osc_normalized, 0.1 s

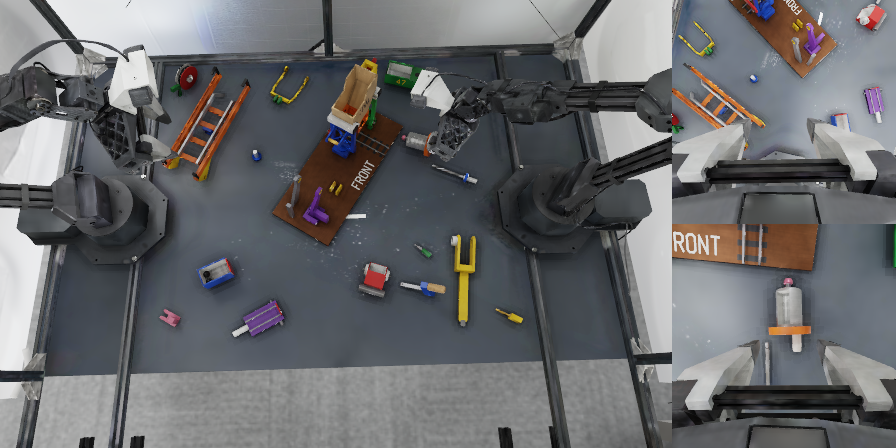R 157 -236 78, 15 27 -95, 90 -44 2, 61. L 50 272 299, 12 -48 -87, -97 -25 0, 62. Camera -319 -13 968, 30 1 -95, -2 -100 -1

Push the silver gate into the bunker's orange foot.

[-0.002, 0.000, -0.002, 0.000, 0.000, 0.000, -1.00, 0.000, 0.000, 0.000, 0.000, 0.000, 0.000, -1.00]
